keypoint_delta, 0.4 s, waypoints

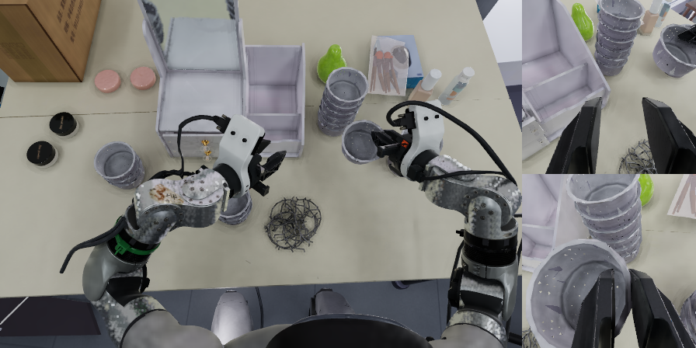R 205 553 292, -36 54 76, 93 23 28, 11. L 20 519 247, 62 44 65, 76 -16 -63, 29. Camera 694, 0 93 37, 100 0 0

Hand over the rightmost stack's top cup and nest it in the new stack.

R436512462501478512480472509 L550499507498508498491504504
